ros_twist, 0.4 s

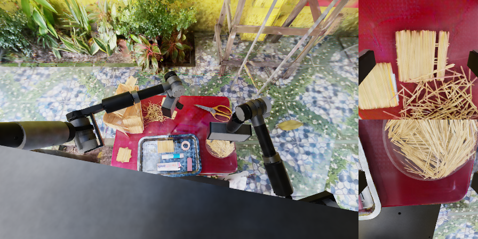R 401 -133 132, 1 0 -100, 10 -99 1, 82. L 556 122 49, 1 0 -100, -98 19 0, 72. Base. Head 10 66. Camera 145 14 880, 40 7 -91, 17 -98 0

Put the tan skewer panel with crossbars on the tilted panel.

right_twist: {linear: {x: 0.000, y: 0.000, z: 0.000}, angular: {x: 0.00, y: 0.00, z: 0.00}}
right_gripper: {position: 0.082}
left_twist: {linear: {x: 0.002, y: 0.005, z: -0.019}, angular: {x: 0.00, y: 0.00, z: 0.00}}
left_gripper: {position: 0.071}
cmd_vel: {linear: {x: 0.000, y: 0.000}, angular: {z: 0.000}}
head: {pan: 0.00, tilt: 0.00}
